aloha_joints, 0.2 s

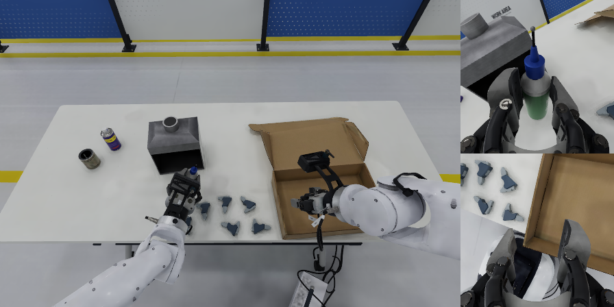R joints 19 -35 -38 -116 27 27 16, 435 -151 157, 44 37 -82, 34 -91 -23, 54. L joints 67 -52 -33 -95 70 37 -1, 519 153 144, 98 -20 -8, -21 -91 -37, 34. Camera 145 25 774, 58 2 -81, 1 -100 -2
[1.162, -0.909, -0.576, -1.661, 1.213, 0.643, -0.018, 0.28, 0.328, -0.611, -0.665, -2.016, 0.470, 0.470, 0.287, 0.45]

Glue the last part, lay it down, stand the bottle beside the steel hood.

[1.151, -1.013, -0.624, -1.568, 1.149, 0.594, 0.020, 0.00, 0.371, -0.488, -0.699, -2.020, 0.402, 0.390, 0.338, 0.46]
